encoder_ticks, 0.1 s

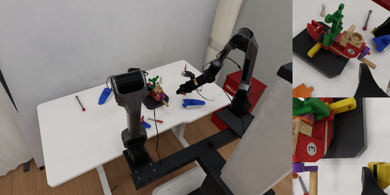R joints 28 102 -23 -19 -28 52, 272 -121 96, 48 45 -75, 7 -87 -48, 25. L joints -6 79 -30 -84 46 108, 261 122 233, 35 -76 -55, -80 -55 24, 32. Camera -392 449 840, 66 -33 -68, -45 -89 0
2362,3203,1789,1834,1732,2638,25,1976,2950,1704,1091,2574,3275,32

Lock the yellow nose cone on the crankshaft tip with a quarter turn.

2440,3185,1829,1768,1664,2794,14,1976,2950,1704,1091,2574,3275,32
